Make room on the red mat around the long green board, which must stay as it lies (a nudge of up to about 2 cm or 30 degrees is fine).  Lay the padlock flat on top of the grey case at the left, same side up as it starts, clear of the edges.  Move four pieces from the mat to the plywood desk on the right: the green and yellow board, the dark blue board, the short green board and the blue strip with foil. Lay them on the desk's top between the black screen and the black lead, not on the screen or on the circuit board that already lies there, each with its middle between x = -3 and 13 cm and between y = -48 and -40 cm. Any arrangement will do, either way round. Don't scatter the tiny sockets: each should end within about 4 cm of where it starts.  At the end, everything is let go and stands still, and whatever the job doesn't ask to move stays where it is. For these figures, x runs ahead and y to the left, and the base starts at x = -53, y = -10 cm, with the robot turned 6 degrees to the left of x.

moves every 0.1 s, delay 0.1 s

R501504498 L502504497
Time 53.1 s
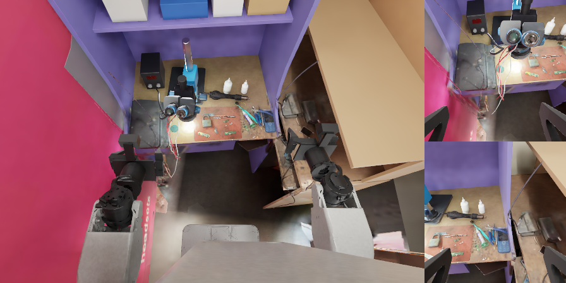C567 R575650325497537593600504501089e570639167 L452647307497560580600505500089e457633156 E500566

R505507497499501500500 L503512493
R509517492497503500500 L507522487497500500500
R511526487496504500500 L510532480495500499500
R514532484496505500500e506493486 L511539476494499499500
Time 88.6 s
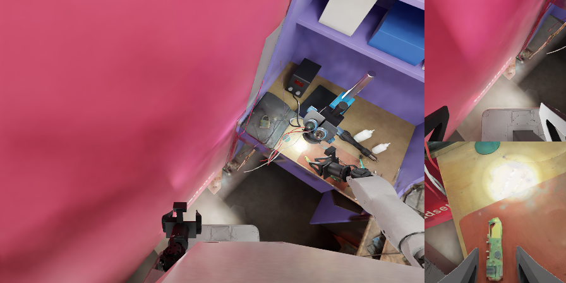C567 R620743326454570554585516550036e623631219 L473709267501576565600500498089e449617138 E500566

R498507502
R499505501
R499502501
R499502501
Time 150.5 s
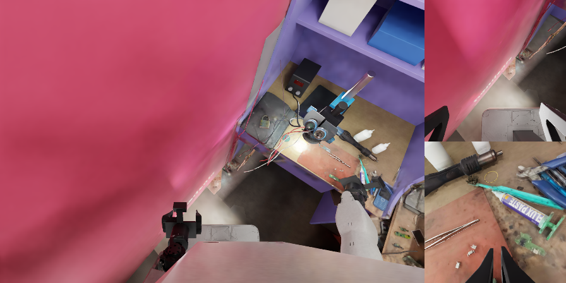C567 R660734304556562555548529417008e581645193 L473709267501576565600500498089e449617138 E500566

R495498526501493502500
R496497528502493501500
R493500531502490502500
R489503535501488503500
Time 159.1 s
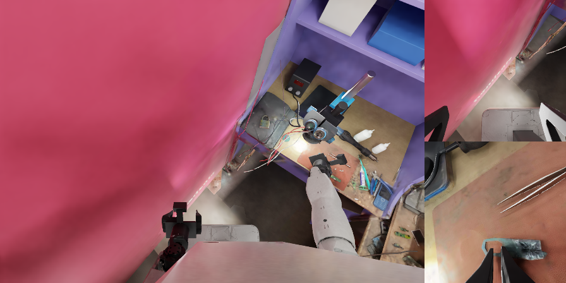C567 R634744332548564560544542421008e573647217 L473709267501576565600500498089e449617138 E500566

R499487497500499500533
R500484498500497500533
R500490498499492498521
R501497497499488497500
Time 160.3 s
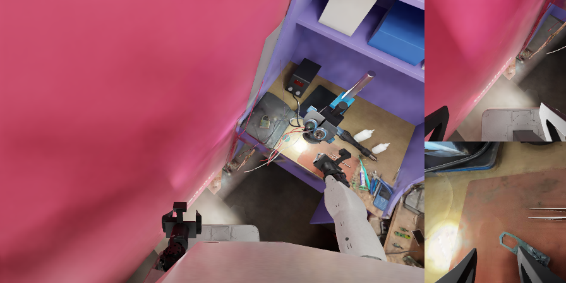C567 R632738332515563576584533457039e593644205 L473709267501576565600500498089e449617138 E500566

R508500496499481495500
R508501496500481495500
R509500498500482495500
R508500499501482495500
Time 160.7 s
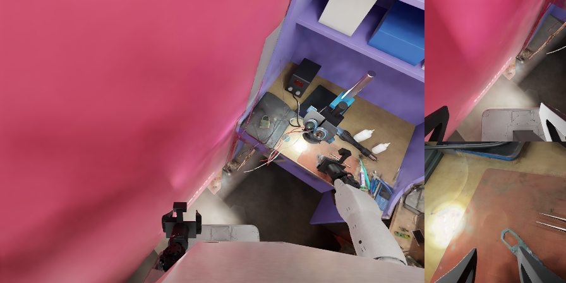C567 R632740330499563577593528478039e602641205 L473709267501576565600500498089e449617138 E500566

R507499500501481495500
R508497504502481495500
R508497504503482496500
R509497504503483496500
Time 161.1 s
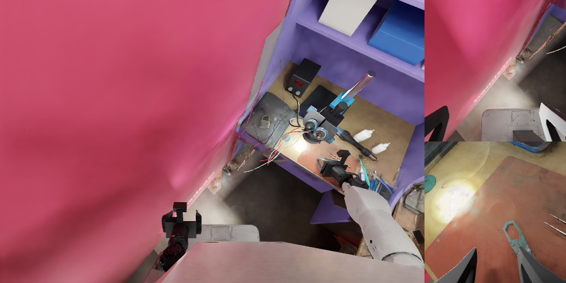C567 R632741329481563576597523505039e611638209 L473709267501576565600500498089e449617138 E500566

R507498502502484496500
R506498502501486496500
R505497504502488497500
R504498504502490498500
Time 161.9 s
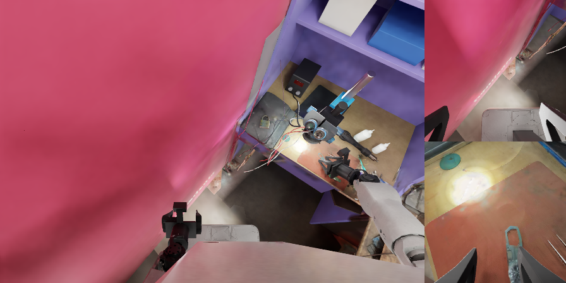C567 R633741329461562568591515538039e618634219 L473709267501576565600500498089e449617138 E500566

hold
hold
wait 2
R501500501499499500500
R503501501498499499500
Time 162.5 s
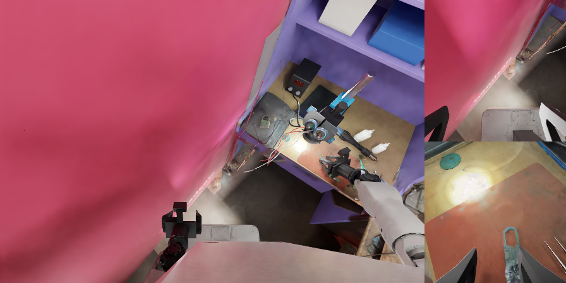C567 R633741329461562568591515539039e619634220 L473709267501576565600500498089e449617138 E500566

R506501502496499497500
R508501503494498496500
R506500502496499498500
R506499505498499498500
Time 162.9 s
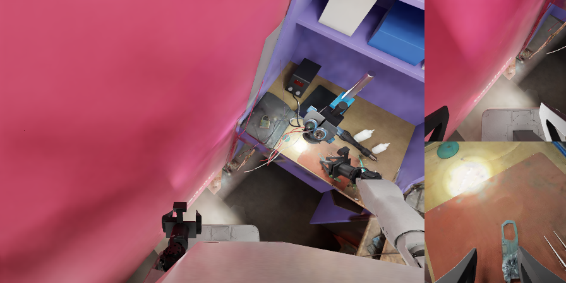C567 R635742329461568562590514541039e620633222 L473709267501576565600500498089e449617138 E500566

R505502503497499498500
R504505501497499498500
R502504502
R501503501
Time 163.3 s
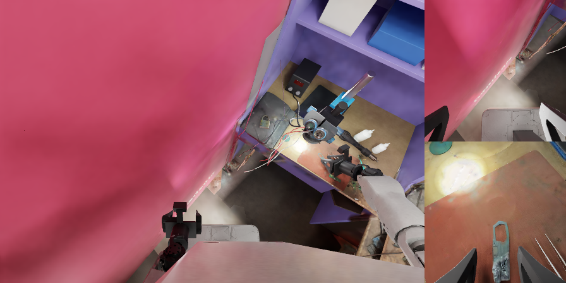C567 R637743330462570560590513541039e620632224 L473709267501576565600500498089e449617138 E500566

R499502500
hold
hold
hold
R498500500
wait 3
R498503499
R497504499
R497504500
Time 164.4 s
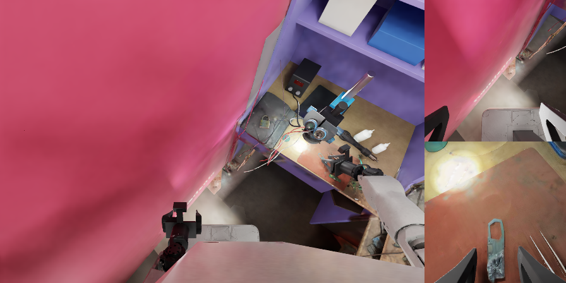C567 R638744329463571560590513541039e620632225 L473709267501576565600500498089e449617138 E500566

R499503501
R498503501
R498503502
R498502501
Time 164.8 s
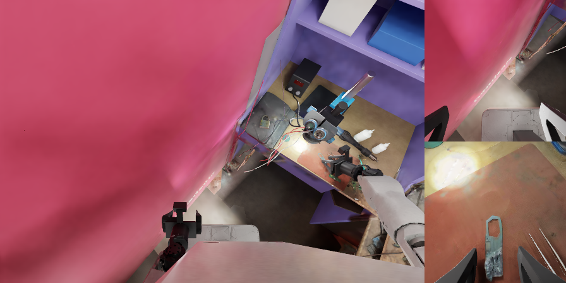C567 R638745329463571560591512541039e620632226 L473709267501576565600500498089e449617138 E500566

R499502501
R498501501
R498501501
R498501501500500501495
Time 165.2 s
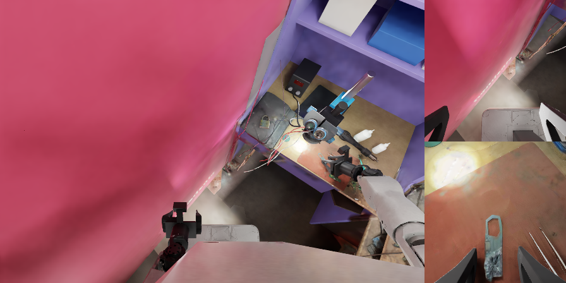C567 R638745329463571560590512541039e619633227 L473709267501576565600500498089e449617138 E500566

R498501501500500501495
R498501501500501500493
R497500501500500500493
R498501500500500501493
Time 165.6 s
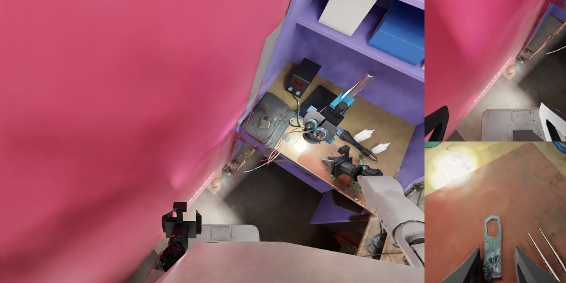C567 R638745330463571560590513541030e619633228 L473709267501576565600500498089e449617138 E500566

R499500501500500501493
R498501500500500500493
R498500501500500500493
R499500500500500500493
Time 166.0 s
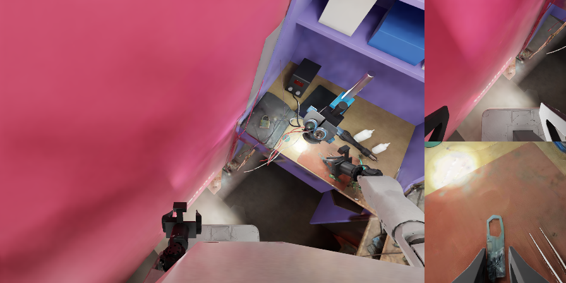C567 R638745329463571560590513541021e619633228 L473709267501576565600500498089e449617138 E500566

R499500500500501500493
R499501500500501500493
R499500501501500500495
R499500501501500500495
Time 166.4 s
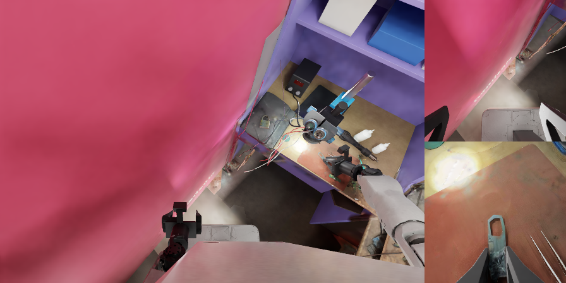C567 R638745330462571560590513541017e619633228 L473709267501576565600500498089e449617138 E500566

R498500500500500501507
hold
hold
hold
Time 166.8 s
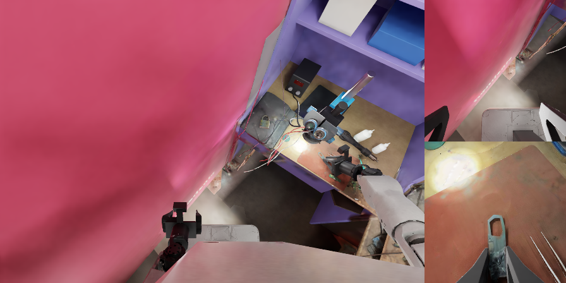C567 R638745330462570560590513541017e619633227 L473709267501576565600500498089e449617138 E500566

R500498500
R500494500
R499490499
R499487498
R502491496
R506493497
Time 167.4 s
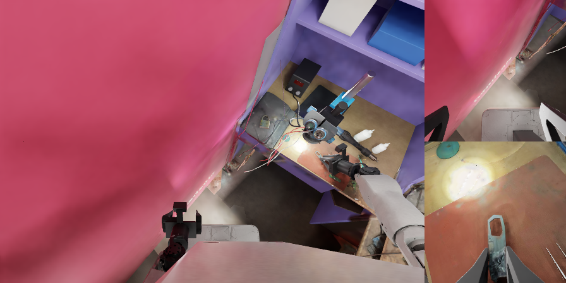C567 R634742330460570560589515542017e620633224 L473709267501576565600500498089e449617138 E500566

R505495500
R502497501
R502499501
R502499501
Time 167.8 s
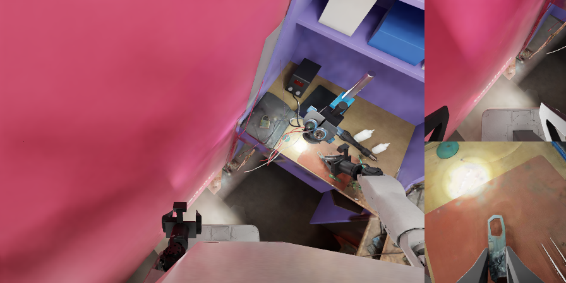C567 R634741330461570560590514542017e621632222 L473709267501576565600500498089e449617138 E500566

R501498501
R501498500
R502499500
R503499500
R503499500
R502499501
R502499501
R502498501
R501499501
R502499501
R503498499500503500500
R504497498500504500500
R505497490500507500500
R506498485499510500500
R509497478499515499500
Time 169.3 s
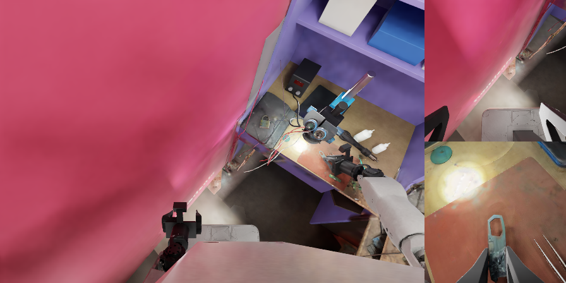C567 R637739329467570564594514532017e621632215 L473709267501576565600500498089e449617138 E500566

R509497473499517499500
R509497470499518500500
R509498468499519500500
R507500468499519500500
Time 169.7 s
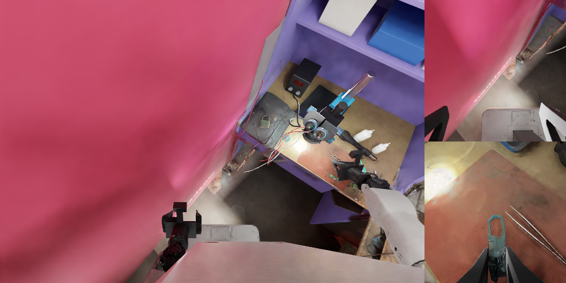C567 R645736321485571569599511510017e621632202 L473709267501576565600500498089e449617138 E500566

R505500468500518501500
R508501467499519501500
R511500467499519500500
R511500467500519500500
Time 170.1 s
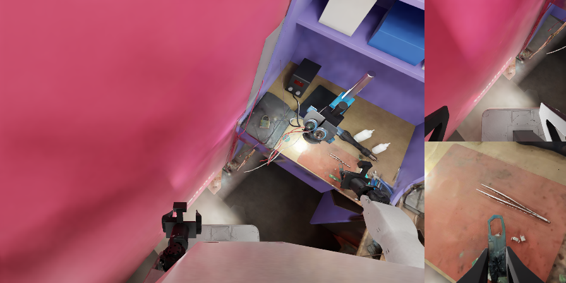C567 R650735310505571570598510482017e615634189 L473709267501576565600500498089e449617138 E500566

R510501467500519501500
R511502466499520501500
R512502467499519500500
R512501468500519500500
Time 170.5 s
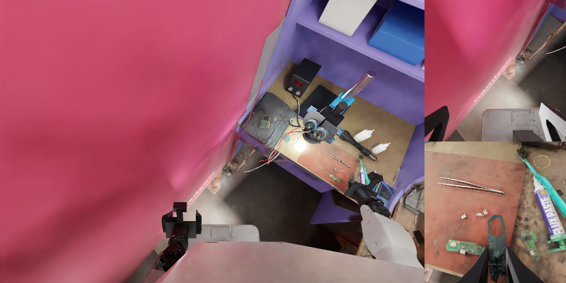C567 R657734298525571566589509456017e607635180 L473709267501576565600500498089e449617138 E500566

R513502467500519500500
R514502467500520500500
R514502467500520500500
R514502468500520501500
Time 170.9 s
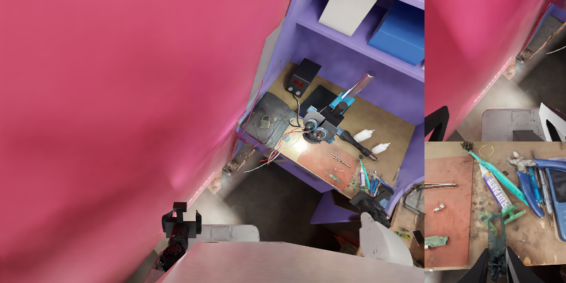C567 R665734285543571556574508433017e597637175 L473709267501576565600500498089e449617138 E500566

R515503468500519501500
R516503469500519500500e473507502
R517503470499520500500e474508505
R515505471499521500500
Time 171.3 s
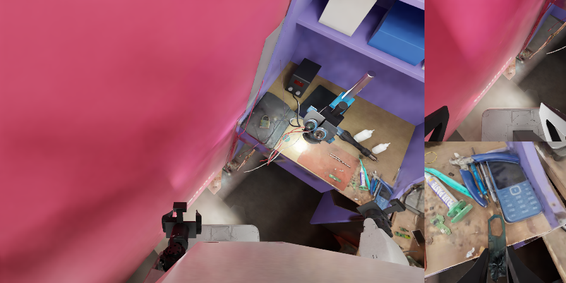C567 R673735271557571541552507415017e589639174 L473709267501576565600500498089e449617138 E500566

R514503477501519500500
R516503479501519500500
R518504475500520500500
R518505476500519501500
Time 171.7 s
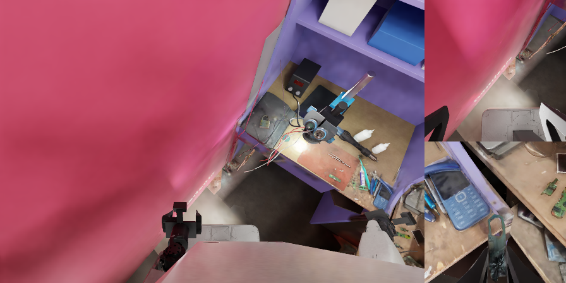C567 R682736258568571520524505403017e582642178 L473709267501576565600500498089e449617138 E500566

R516505481501518501500
R514504484500516500500
R512504487500515500500
R510504490500513500500
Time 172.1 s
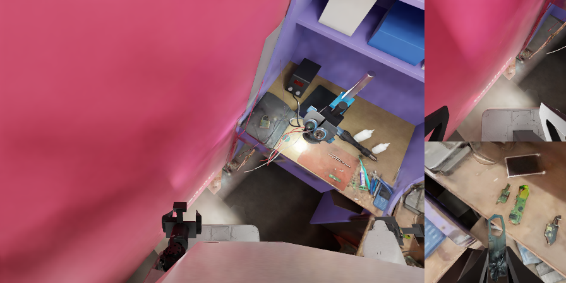C567 R689737249571571504501505400017e581643184 L473709267501576565600500498089e449617138 E500566

R510504491500512501500
R510504492500512501500
R511503492501511500500
R507501497501507500500
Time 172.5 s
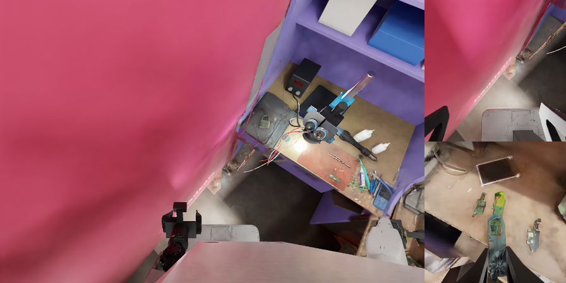C567 R692738245570571493486504401017e581645189 L473709267501576565600500498089e449617138 E500566

R506501498500506500500
R506501496500506500500e498503515
R506502496500506500500e498503516
R504501500500504500500
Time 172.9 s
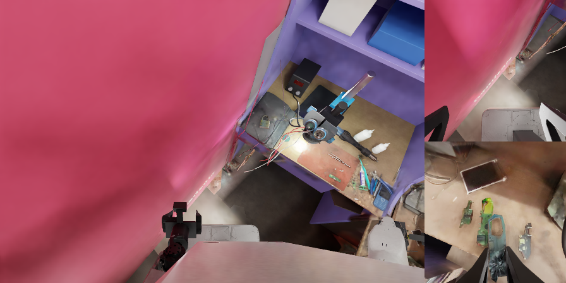C567 R695739241569571487476505403017e581645194 L473709267501576565600500498089e449617138 E500566

R502502501500504500500
R503502498500505500500
R504501498500504500500
R504500499
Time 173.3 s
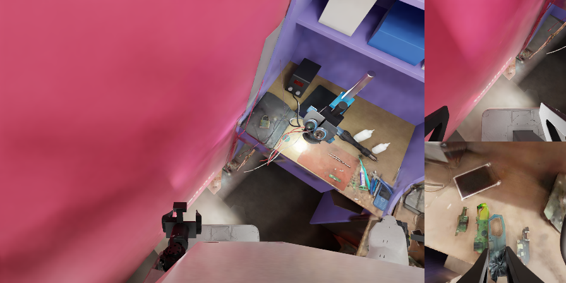C567 R696740241568571483471504404017e582646197 L473709267501576565600500498089e449617138 E500566

R503500499500502500500e497501510
R502500499e496501509
R500499503
R497501505
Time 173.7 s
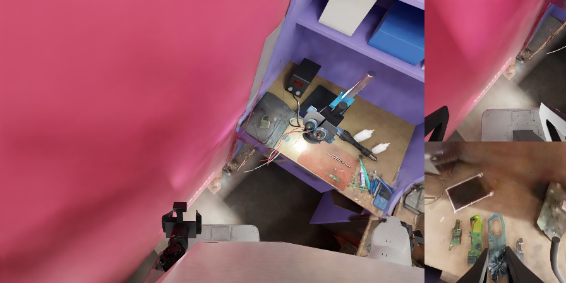C567 R699739239568570480468504405017e582646199 L473709267501576565600500498089e449617138 E500566

R498501503
R498501502
R499500503
R499500503
R499500503
R499500503
R499500502
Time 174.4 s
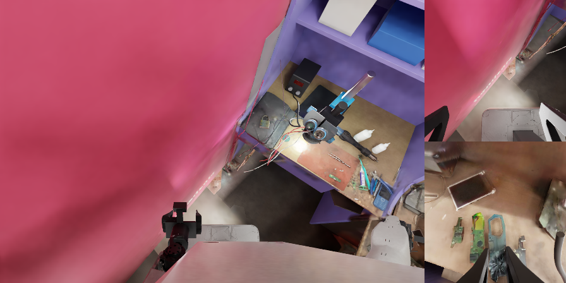C567 R698739239568570480468504405017e582646200 L473709267501576565600500498089e449617138 E500566

hold
hold
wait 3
R501504499
R501507498
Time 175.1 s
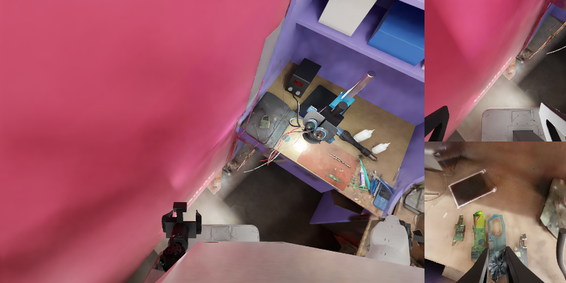C567 R698739240568571480468504405017e582646200 L473709267501576565600500498089e449617138 E500566

R501508497
R502507498500501500500
R502505499
R503504501
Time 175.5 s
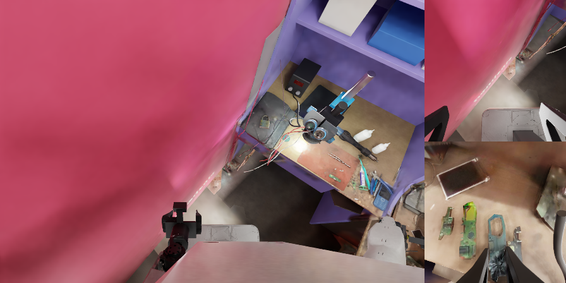C567 R696744238567572479468503405017e582646201 L473709267501576565600500498089e449617138 E500566

R504503502
R504503501e500500508
R503503500e499501508
R500503501
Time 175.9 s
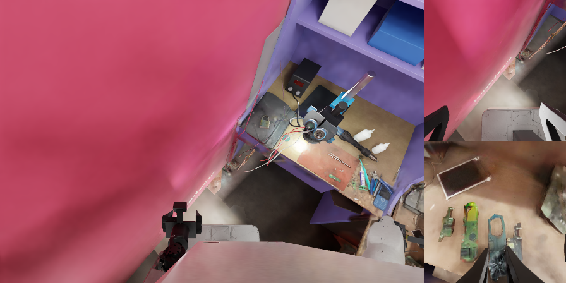C567 R697744239567571480467504406017e582646203 L473709267501576565600500498089e449617138 E500566

hold
hold
hold
R501500500500500500514
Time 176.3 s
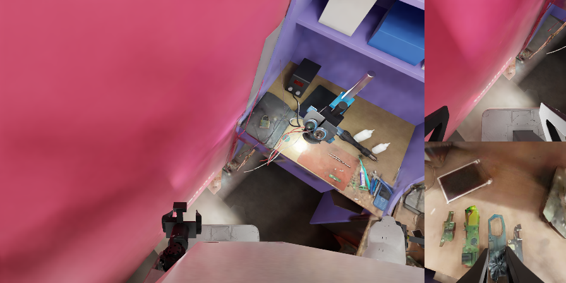C567 R698745239567571480467504406017e583646204 L473709267501576565600500498089e449617138 E500566

R501500500500500500506
hold
hold
hold
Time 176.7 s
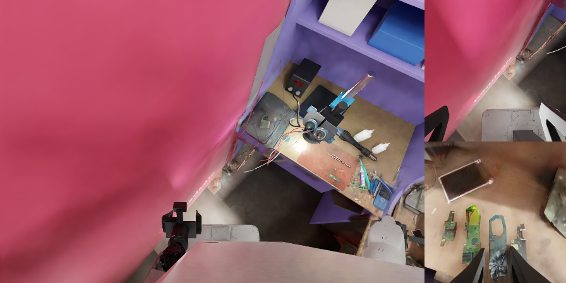C567 R698745239568571480467504406024e582646204 L473709267501576565600500498089e449617138 E500566

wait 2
R499496500
R499492500
R491486505
R482481509
R473482508501497500527
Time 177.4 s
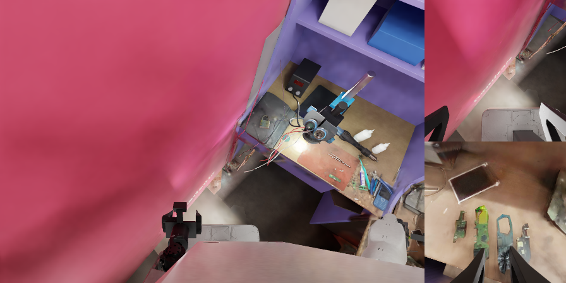C567 R697740242568571480467505406023e580647203 L473709267501576565600500498089e449617138 E500566

R470487507500495501527
R474490502500496501517
R480489501500494500500
R481487504500491499500
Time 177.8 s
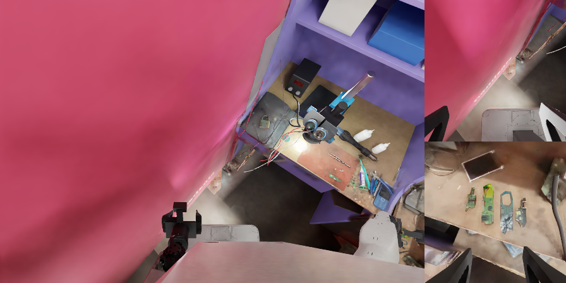C567 R687736245567572485473505404049e571647198 L473709267501576565600500498089e449617138 E500566

R484488502499492499500
R486491500499494500500
R491494500500496500500
R495494501500497499500
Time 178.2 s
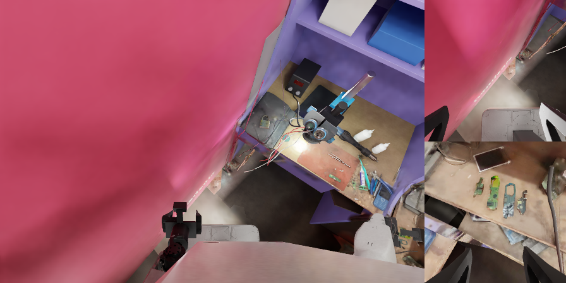C567 R681732246569572490482504402049e566646191 L473709267501576565600500498089e449617138 E500566

R498497500
R498498500
R499499499
hold
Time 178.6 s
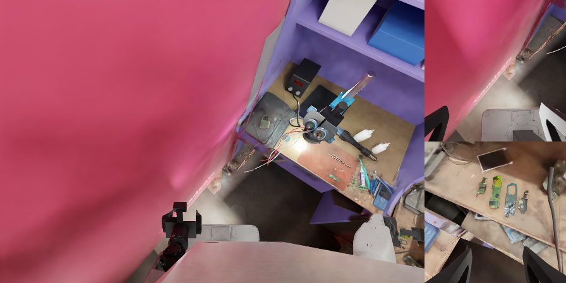C567 R680731247569572492484504401049e566646190 L473709267501576565600500498089e449617138 E500566

hold
hold
hold
hold
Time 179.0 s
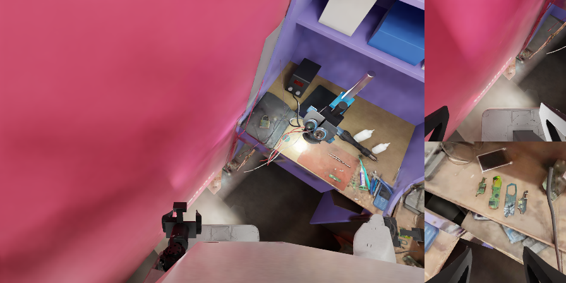C567 R680731247569572492484504401049e565646190 L473709267501576565600500498089e449617138 E500566

hold
hold
hold
hold
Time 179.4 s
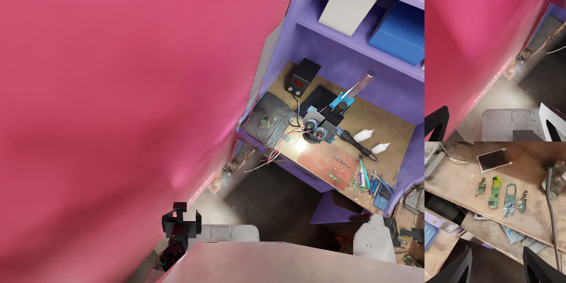C567 R680731246569572492484504401049e565646190 L473709267501576565600500498089e449617138 E500566

hold
hold
hold
hold
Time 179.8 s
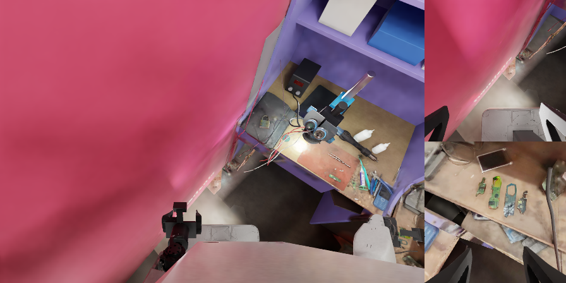C567 R680731246569572492484504401049e565646190 L473709267501576565600500498089e449617138 E500566

done
